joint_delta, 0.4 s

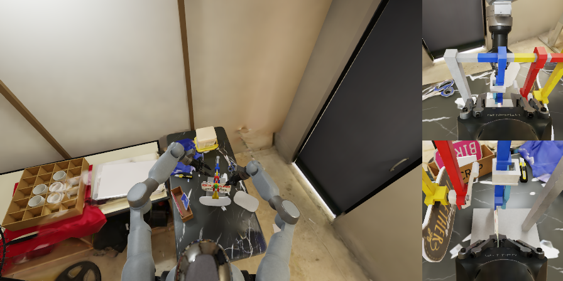R joints 0 62 -44 46 20 -9 -69, 626 -130 145, 5 58 -81, 100 -8 0, 3. L joints -13 -71 55 -38 -40 8 75, 646 -17 289, -6 -71 -70, -100 8 0, 47. Camera -47 -12 1398, 66 -1 -75, -1 -100 1

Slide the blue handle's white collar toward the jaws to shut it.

R504508498483501506497497 L495500513501493498498502
